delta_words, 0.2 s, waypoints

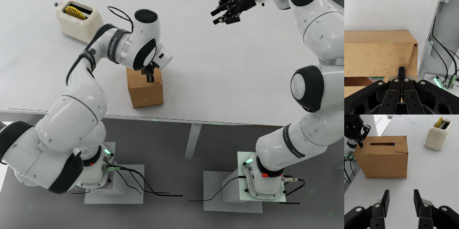R 185 812 801, -81 58 -12, -14 0 99, 42. L -83 924 575, -4 100 -1, 13 -1 -99, 0. Camera 1129, 1 91 41, 100 -1 0

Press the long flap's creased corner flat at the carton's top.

R right 0 tipaway 0 close 1 L left 31 up 62 away 7 tipaway 1 tipright 2 open 1
